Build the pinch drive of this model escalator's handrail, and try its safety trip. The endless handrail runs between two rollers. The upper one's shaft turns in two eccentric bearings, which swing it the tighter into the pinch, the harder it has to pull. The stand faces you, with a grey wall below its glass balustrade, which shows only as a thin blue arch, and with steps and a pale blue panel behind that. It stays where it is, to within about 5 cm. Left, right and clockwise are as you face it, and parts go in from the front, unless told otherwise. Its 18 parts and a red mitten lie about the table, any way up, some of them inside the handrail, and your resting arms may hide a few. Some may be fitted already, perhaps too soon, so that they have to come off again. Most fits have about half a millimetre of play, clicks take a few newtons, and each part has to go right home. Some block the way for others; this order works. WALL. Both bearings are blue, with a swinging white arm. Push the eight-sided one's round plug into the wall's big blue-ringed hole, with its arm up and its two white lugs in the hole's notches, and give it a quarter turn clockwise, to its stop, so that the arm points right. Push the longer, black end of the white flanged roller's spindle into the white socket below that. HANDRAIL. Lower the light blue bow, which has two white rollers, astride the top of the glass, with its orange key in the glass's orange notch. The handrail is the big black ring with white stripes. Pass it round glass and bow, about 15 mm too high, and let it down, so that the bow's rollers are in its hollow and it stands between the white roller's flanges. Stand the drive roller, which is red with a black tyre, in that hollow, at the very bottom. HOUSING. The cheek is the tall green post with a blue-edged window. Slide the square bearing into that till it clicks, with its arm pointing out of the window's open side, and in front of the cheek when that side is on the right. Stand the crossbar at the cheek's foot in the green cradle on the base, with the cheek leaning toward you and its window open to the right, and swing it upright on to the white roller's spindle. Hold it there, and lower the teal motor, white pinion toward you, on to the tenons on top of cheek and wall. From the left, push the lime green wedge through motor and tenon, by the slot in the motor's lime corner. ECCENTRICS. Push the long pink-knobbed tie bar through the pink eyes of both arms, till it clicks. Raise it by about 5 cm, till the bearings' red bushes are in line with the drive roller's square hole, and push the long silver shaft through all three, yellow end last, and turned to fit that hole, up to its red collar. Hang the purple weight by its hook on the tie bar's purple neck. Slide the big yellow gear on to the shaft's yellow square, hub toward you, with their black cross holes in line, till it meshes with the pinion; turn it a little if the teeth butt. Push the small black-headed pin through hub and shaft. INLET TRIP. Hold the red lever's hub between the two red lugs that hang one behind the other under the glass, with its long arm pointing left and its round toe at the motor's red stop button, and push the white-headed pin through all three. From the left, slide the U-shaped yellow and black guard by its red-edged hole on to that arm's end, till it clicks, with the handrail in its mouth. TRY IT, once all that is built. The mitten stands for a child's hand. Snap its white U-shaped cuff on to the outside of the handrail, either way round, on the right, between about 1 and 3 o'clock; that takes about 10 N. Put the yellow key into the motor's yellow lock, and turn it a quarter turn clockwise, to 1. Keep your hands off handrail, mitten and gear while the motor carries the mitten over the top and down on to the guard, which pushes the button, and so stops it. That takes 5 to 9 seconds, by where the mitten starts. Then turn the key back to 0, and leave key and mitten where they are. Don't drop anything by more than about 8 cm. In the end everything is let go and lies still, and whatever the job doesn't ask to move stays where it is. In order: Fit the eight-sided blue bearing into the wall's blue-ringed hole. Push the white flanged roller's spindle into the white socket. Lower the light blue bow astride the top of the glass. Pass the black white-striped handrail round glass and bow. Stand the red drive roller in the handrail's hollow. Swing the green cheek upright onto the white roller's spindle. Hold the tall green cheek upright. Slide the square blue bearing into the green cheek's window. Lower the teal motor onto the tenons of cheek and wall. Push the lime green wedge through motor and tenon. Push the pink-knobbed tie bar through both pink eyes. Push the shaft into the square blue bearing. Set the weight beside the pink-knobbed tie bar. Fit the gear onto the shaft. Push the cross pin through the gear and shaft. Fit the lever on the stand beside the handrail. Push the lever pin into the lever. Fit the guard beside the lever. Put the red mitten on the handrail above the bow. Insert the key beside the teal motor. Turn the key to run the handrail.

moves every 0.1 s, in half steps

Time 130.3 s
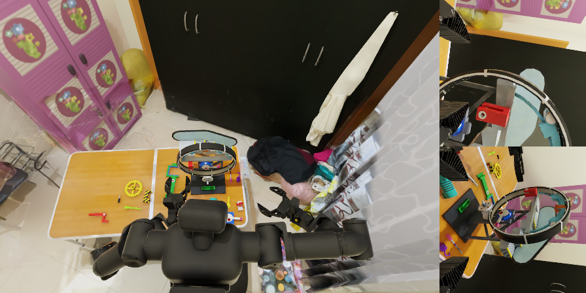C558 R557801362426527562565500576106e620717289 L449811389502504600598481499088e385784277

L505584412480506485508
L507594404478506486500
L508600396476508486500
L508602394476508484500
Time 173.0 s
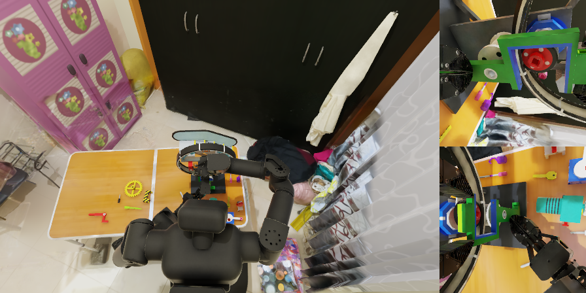C558 R484818397497596528400498496065e566743356 L485856393559526576579500439000e402795290

R502496502 L495498505
R503496505 L497498506
R503496505 L497498506
R503496505 L497498506
R501496504 L497498506
R500496502 L497498506
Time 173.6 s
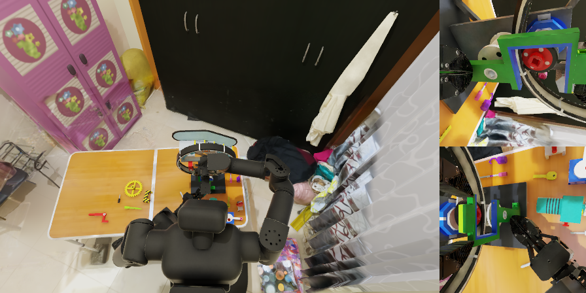C558 R484817398497596528400499496066e567742356 L485856393559526576579500439000e402795290

L497498506
L497498506
L497498506
L497498506
L497498506
L497498506
L497498506
R500494498 L497498506
R501488496 L497498506
R501468492 L497498506
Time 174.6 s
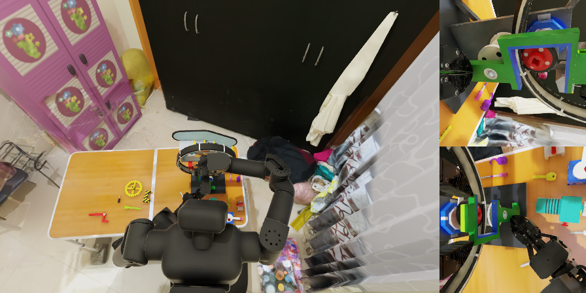C558 R484815397498596528400499496066e567742356 L485856393559526576579500439000e402795290

R502452488 L497498506
R504450486500504502535 L497498506
R509458483497508504535 L497498506
R520484473493520509527 L497498506
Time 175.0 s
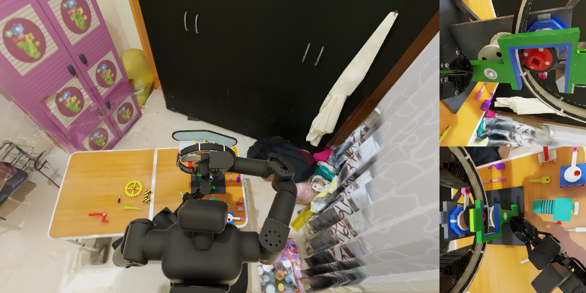C558 R486806393497596526400497501096e571740355 L485856393559526576579500439000e402795290

R530506464488532512510 L497498506
R542528452481540515500 L497498506
R547534446479546521500 L497498506
R552546441476550523500 L497498506
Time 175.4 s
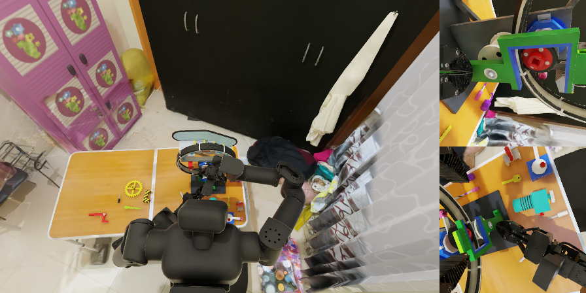C558 R494811384491598516407486533102e582746347 L485856393559526576579500439000e402795290

R554554437474552522500 L497498506
R554564436472554522500 L497498506
R554568436474554522500 L497498506
R557576434474554522500 L497498506
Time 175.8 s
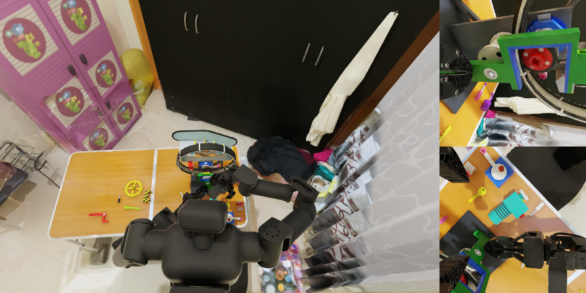C558 R504822374479598505427481565102e594754335 L485856393559526576579500439000e402795290

R557582434473554520500 L497498506
R558590436473554520500 L497498506
R556596436475554520500 L497498506
R558600438475554518500 L497498506
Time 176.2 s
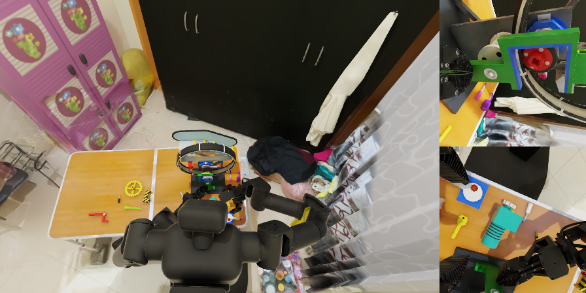C558 R515841361461592499467487593102e606759315 L485856393559526576579500439000e402795290

R556602440475550518500e529512413 L497498506
R552594449479542515500e519510428 L497498506
R547586455480538513500 L497498506
R531556468487524508500 L497498506
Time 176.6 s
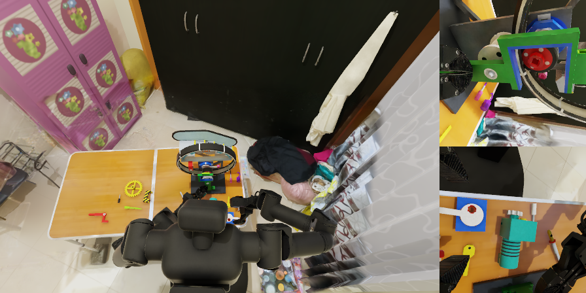C558 R524858352450587499496498600102e610760302 L485856393559526576579500439000e402795290

R523536481494512501500 L497498506
R507514493 L497498506
R507506497 L497498506
L497498506
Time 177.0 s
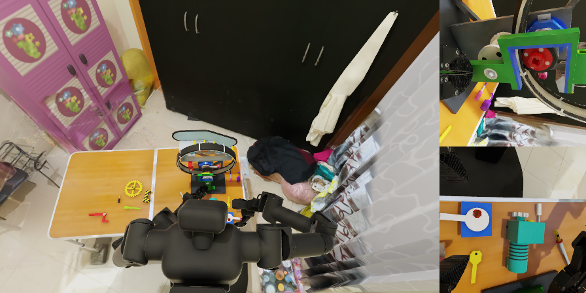C558 R525861350450587500499500600102e610760300 L485856393559526576579500439000e402795290

R504502499 L497498506
R502502498 L497498506
L497498506
L497498506
L497498506
L497498506
L497498506
L497498506
L497498506
L497498506
R492516501 L497498506
R484530502 L497498506
R468546497 L497498506
R460558498 L497498506
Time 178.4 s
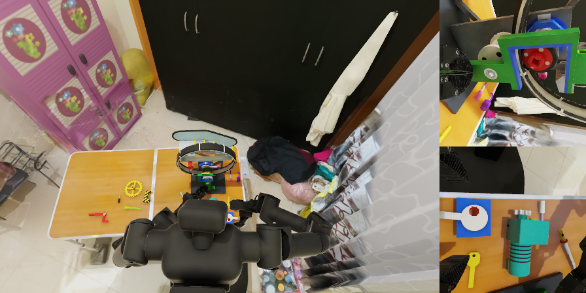C558 R523867351451587500500500600102e607765301 L485856393559526576579500439000e402795290

R472538496 L497498506
R481526495 L497498506
R480530501 L497498506
R478526497 L497498506
